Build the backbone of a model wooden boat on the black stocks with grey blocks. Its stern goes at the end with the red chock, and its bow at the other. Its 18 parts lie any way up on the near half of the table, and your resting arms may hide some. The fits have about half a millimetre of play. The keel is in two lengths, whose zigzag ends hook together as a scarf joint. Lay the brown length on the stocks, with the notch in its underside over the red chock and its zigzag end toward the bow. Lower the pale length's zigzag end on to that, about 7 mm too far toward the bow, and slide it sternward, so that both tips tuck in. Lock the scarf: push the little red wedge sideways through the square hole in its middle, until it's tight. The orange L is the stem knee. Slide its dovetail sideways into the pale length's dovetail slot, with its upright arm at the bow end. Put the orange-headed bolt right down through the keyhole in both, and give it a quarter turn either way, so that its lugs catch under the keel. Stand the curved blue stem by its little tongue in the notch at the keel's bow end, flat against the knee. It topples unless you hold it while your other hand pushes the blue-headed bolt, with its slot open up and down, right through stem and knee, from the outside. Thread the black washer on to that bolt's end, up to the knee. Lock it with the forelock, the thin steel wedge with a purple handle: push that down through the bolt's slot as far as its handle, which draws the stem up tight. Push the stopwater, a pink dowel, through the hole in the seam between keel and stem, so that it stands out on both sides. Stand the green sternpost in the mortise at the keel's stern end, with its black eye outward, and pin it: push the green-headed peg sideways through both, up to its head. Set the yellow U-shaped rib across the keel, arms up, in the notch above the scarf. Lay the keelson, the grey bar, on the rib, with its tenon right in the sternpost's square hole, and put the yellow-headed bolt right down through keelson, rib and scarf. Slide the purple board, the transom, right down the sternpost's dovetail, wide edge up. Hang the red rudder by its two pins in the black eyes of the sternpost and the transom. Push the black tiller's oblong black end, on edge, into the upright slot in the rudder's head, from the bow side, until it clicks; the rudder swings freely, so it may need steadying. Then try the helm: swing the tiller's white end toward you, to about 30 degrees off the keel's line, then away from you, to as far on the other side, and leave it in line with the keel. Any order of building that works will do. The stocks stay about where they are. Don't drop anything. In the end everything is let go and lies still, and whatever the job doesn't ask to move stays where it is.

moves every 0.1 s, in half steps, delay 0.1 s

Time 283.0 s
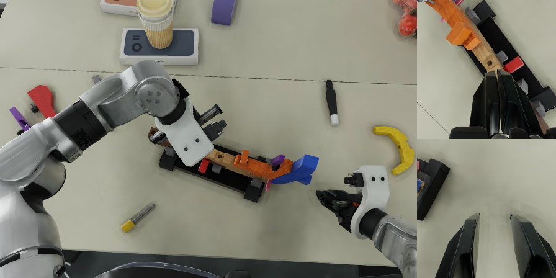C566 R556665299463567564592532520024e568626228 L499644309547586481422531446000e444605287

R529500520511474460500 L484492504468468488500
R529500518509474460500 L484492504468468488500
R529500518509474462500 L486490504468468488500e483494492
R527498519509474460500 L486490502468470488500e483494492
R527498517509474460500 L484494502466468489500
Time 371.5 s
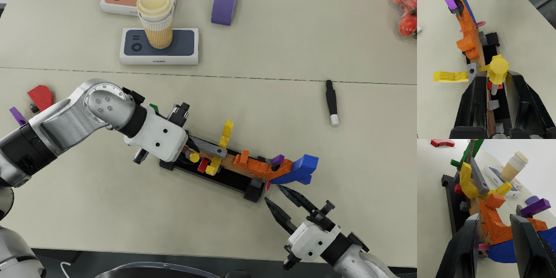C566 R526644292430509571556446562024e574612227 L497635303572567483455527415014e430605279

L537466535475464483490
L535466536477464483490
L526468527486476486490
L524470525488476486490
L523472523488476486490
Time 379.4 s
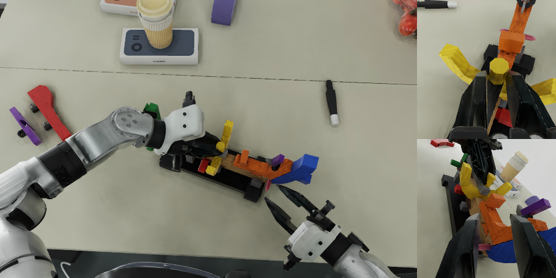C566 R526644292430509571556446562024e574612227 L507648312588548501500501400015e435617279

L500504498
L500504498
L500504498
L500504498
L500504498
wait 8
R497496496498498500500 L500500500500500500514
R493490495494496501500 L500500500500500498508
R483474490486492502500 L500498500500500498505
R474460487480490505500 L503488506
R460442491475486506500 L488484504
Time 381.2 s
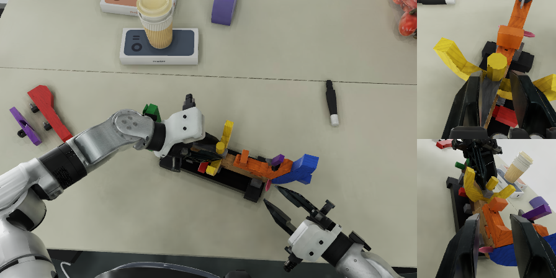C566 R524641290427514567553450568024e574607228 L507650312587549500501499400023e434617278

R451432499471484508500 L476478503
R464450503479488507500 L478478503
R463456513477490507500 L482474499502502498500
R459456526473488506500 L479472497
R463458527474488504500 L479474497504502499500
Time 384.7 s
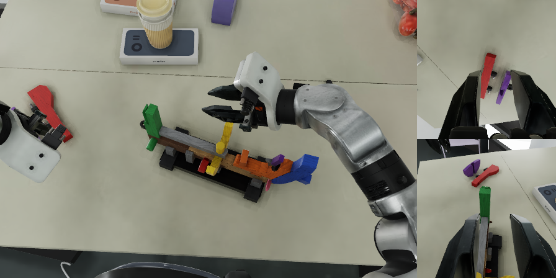C566 R498620320409533526528499596024e561606267 L430636310505596527437524427025e417588254

L442544532508504529500
L442546532508504531500
L440548533508504531500
L442552534506504531500
L444552536506502529500e502546526
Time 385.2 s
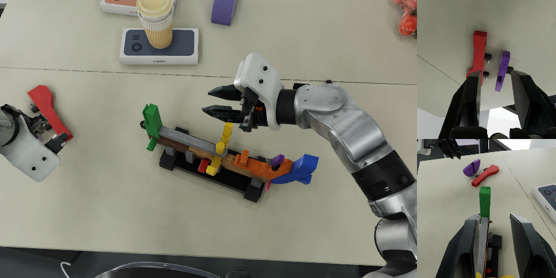C566 R498620320409533526528499596024e561606267 L421647316488594532428515432025e417593258

L459530522505500522500e500532514
L465516523506498517500
L472506528508500517500
L471520522504500518500
L470518516504500516500
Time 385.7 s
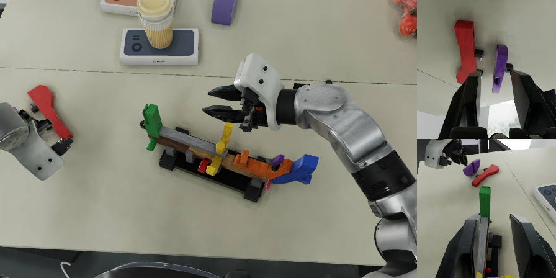C566 R498620320409533526528499596024e561606267 L416655321477591534426506433025e418600262

L477512511501498510500
L481508509501498508500
L483508508501498508500
L483510506501500510500
L485510508501500510500
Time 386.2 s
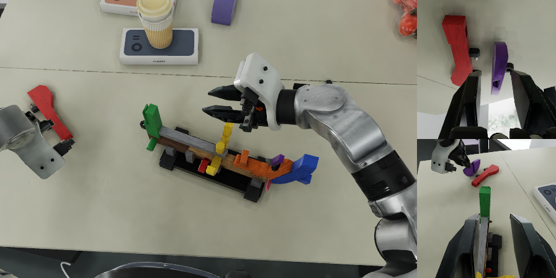C566 R498620320409533526528499596024e561606267 L413659323471589535425502434025e419603264

L487504506503498506500
L486504504501498506500
L486504504501498506500
L486504502501500506500
L490500501
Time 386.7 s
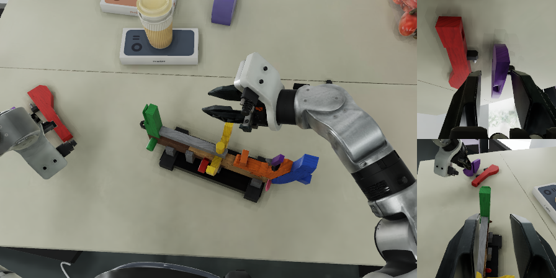C566 R498620320409533526528499596024e561606267 L413661323469588535425499434025e419604265

L490496501
L490496499
L490496499
L490496497
L494498499
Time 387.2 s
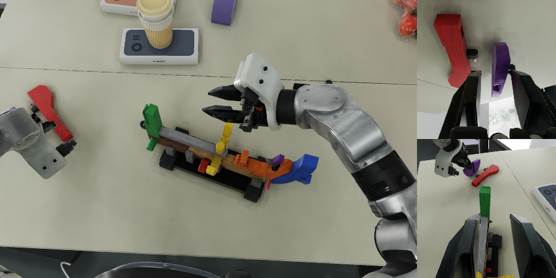C566 R498620320409533526528499596024e561606267 L412660324468588536425499434025e419605265

L496498499
hold
hold
L496512503
L493524505
L492522503
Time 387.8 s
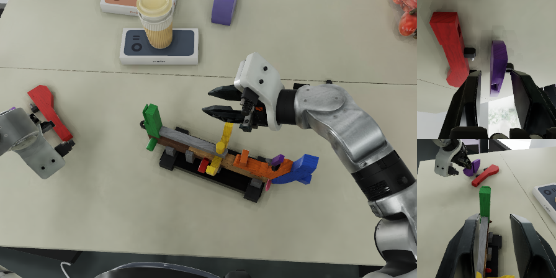C566 R498620320409533526528499596024e561606267 L411662324468588536425499434025e419605266

L494522503
L496520503
L497520505
L494516503
L496516503
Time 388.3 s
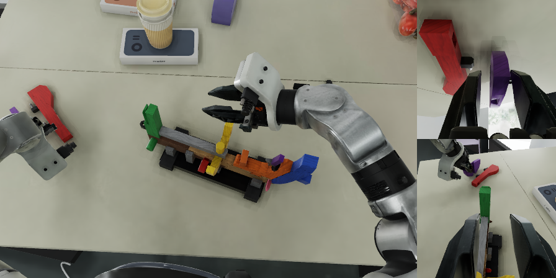C566 R498620320409533526528499596024e561606267 L410666325468588536425499434025e420607267

L497516505
L498514502
L498510502
L500506502
L500506502
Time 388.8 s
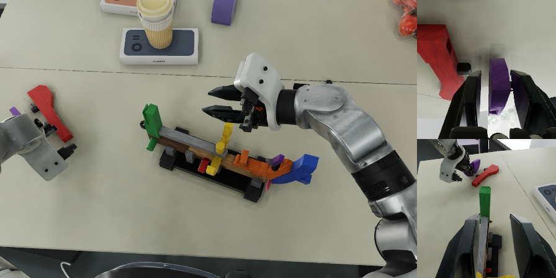C566 R498620320409533526528499596024e561606267 L409668325467588535425499434025e421609268

hold
L502502500500500500474
L504500501500500500474
L504500501500500500487
L500500500500498500489
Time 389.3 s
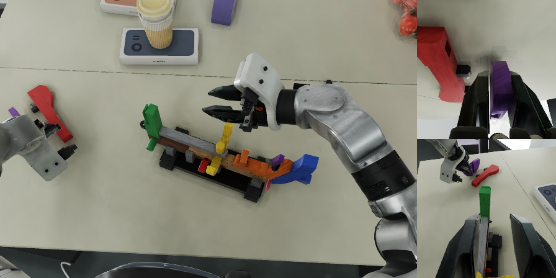C566 R498620320409533526528499596024e561606267 L409669325468588536425499434012e421609268

L500500502500500500489
L500500500500500500489
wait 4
L500484498
L502470498
L510456497498508500490
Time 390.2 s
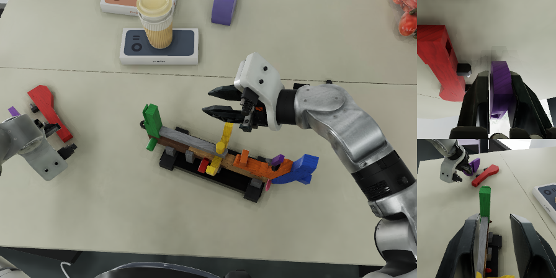C566 R498620320409533526528499596024e561606267 L409667325466587535425498434012e421607267

L522450499500516498490
L544442496500528498490
L566438495500536498490
L590432496500544498490
L602430494500546498490
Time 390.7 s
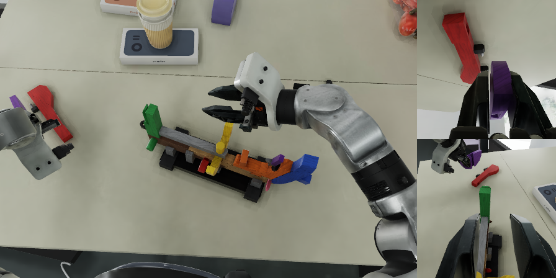C566 R498620320409533526528499596024e561606267 L417654324474587541413498450012e419601265

L608428491500548498490
L611430489498548498490
L610432489498550500490
L609436487498550500490
L609438485498550500490
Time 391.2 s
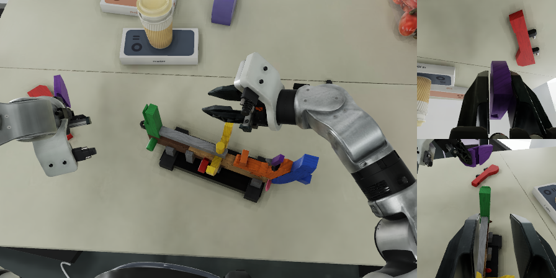C566 R498620320409533526528499596024e561606267 L440639323490587547401497484012e420597267

L607440485498548498490
L597450487498544498490
L579462487498536500490
L559474490496530501490
L537484493496520501490
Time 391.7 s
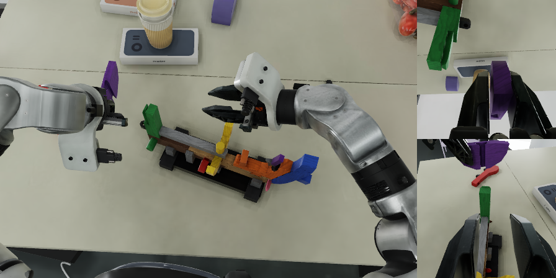C566 R498620320409533526528499596024e561606267 L460628321505587548401497515012e425595274

L531488494498518500490
L529492494498516500490
L534490495498518498490
L528492496498514498490e511484509
L522494497500512500490e508482503
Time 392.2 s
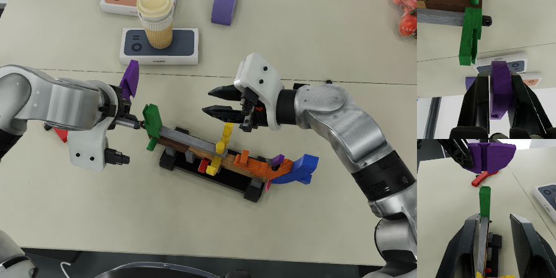C566 R498620320409533526528499596024e561606267 L466626321509588547403496526012e428594277

L520500495498512498490
L522506497498514498490
L522504497500516498490
L518504500500514498490
L512504500500510498490
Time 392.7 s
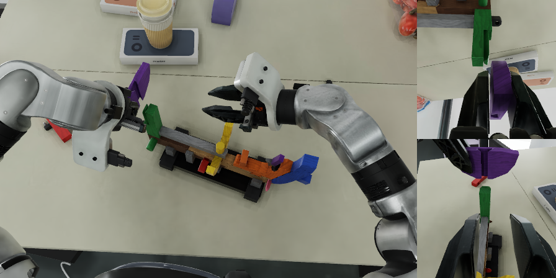C566 R498620320409533526528499596024e561606267 L469627320513588545406497534012e429593277

L510504501500506498490
L508500501
L508498499
L510498499
L508498499
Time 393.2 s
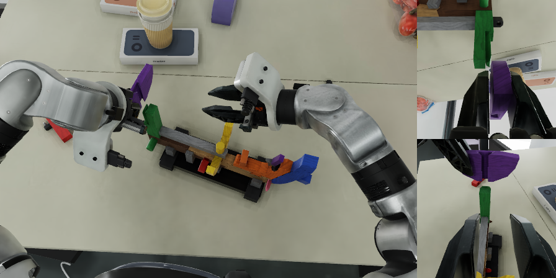C566 R498620320409533526528499596024e561606267 L469627320514588545407497536012e430593278

L506498499
L504498499
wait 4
L500502500
L500506500
L498508500498500498490
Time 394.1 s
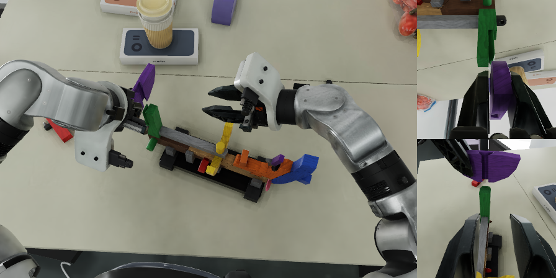C566 R498620320409533526528499596024e561606267 L470627320515588545407498536012e430593278

L498510500
L498508502
L498510502
L498510502
L498510500
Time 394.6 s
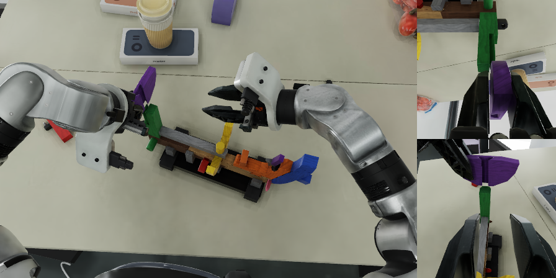C566 R498620320409533526528499596024e561606267 L469629320516589543407498537012e429594278

L500510502
L500510502
L498510502
L500510500
L500506500
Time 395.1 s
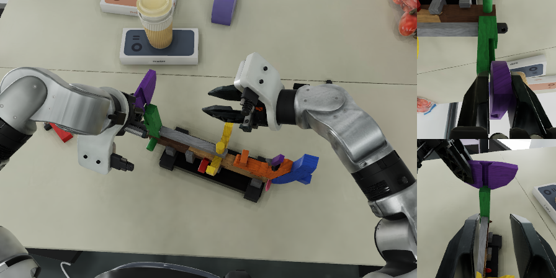C566 R498620320409533526528499596024e561606267 L469632320516589543407499537012e429595278

hold
hold
hold
L500500500500498498490
hold
L500504500499498496490
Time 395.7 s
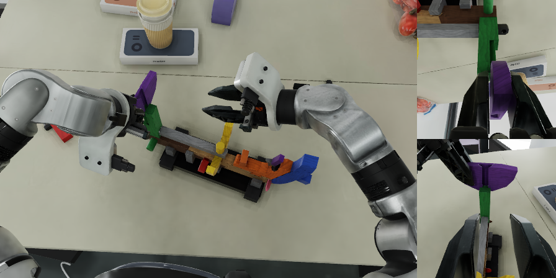C566 R498620320409533526528499596024e561606267 L470632320516589544407499536012e429596278

L498506500
L498514500
L500518500
L500524502
L500524502
